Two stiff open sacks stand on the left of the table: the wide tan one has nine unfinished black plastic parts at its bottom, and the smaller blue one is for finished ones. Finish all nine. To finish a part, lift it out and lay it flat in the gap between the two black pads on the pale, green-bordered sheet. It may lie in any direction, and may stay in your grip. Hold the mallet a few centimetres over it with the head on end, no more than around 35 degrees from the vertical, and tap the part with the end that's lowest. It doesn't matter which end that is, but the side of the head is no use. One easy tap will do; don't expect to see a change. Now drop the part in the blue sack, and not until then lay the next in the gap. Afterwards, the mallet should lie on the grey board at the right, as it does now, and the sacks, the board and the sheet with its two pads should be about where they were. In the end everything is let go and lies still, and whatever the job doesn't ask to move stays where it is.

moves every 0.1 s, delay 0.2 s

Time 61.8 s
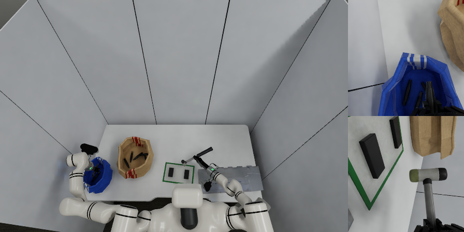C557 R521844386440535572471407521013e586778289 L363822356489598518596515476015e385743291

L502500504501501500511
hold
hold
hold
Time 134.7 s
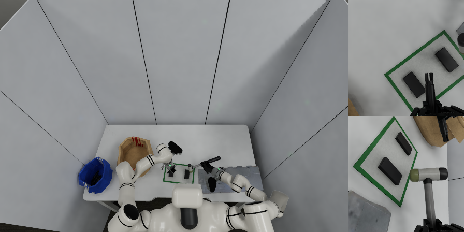C557 R535848371454571553479434572013e608761299 L477833361505600505574499433015e428755328

R537499491475511493490 L442467494502499503500
R535499490474513494490 L435478493501499503500
R535501487473514494490 L434486492501500503500
R533500490473515495490 L431494490501499504500
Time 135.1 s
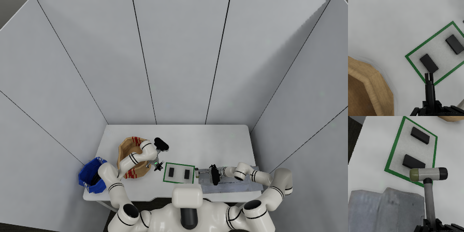C557 R546851360464590527489467594013e611745315 L458820360503600507574502433015e412748325

R531504484471516496490 L432498491502498504500
R525519481476513496490e483528502 L432500491502498503500
R515530482482508498490e476538500 L433500490502499503500
R506532483489504499490 L433501489501498504500
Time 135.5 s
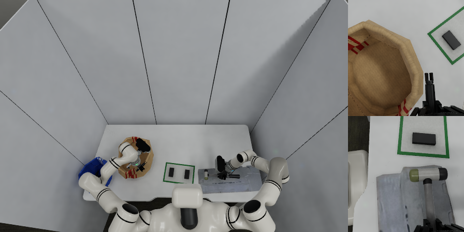C557 R562853355473596494509508599013e605740324 L428817358499599511573508432015e395743311

R498526490495502500490 L433501489501497503500
R494518497 L433500490502498503500e486494466
R498514496 L433501489502498503500e489495470
R498507496499501500514 L435502488501497503500
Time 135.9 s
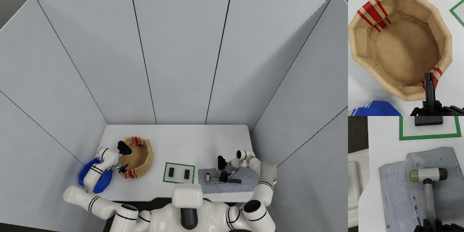C557 R564864351473595487512517598013e598750324 L401817356495599514573514433015e386739297

R498502497500501500512 L434501489501497503500
R499501498500500500509 L436502491501498503500
R503501499 L437505490502498503500
R503500500 L451518493
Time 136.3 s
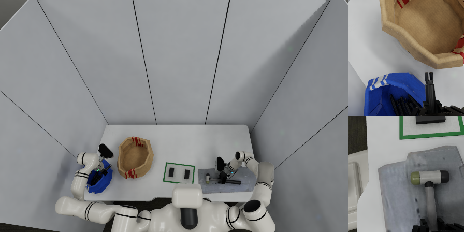C557 R562866350472595487513517598022e596752324 L377817354491598516572518433014e383737289

L463531494
R502500499 L484523498500498499516
R502500499 L499508502500499499516
L503501504501500500511
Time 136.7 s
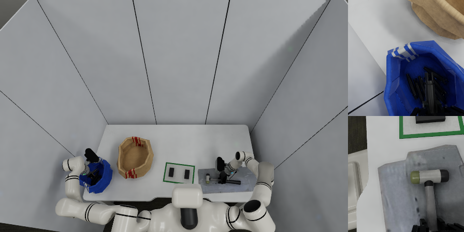C557 R563866350473595487513517598023e596752324 L357826351488598517573520435019e383738288

L502501501
L502501499
L501501499
hold
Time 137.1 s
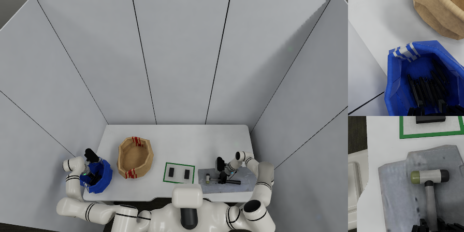C557 R563866350473595487513517598023e597752324 L358826352488598518573521435030e383739289

R504490502500500500506 L502490500
R507479503500500500506 L504480500
R512462507 L506465501
R515449510 L507456499
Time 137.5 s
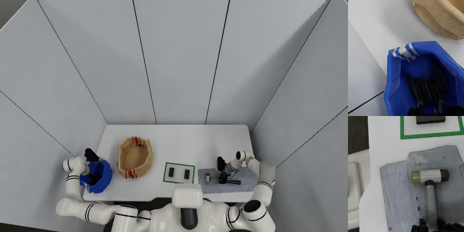C557 R564862350473595486513518598028e599748324 L358822352488598518573521435030e382737288

R512467510 L503472500
R507489505e505496498 L500492498
Re501504498 L501501497
R499501497 L501501498
